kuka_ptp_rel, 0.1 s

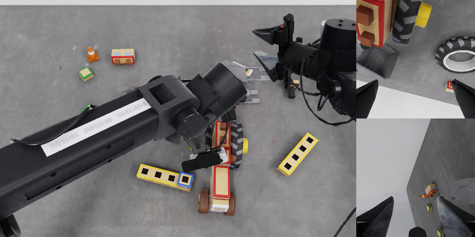R joints 4 102 70 7 -35 75, 496 -171 207, 71 62 -33, -25 -22 -94, 51. L joints -54 110 101 -55 -26 118, 335 -24 180, 57 -6 -82, -18 96 -20, 87. Camera -3 2 716, 51 0 -86, 1 -100 1

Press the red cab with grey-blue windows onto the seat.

R: GRIP(51.8)
L: PTP_REL {A1 1.61, A2 -1.14, A3 -2.79, A4 3.12, A5 0.17, A6 -0.45}
L: GRIP(87.8)
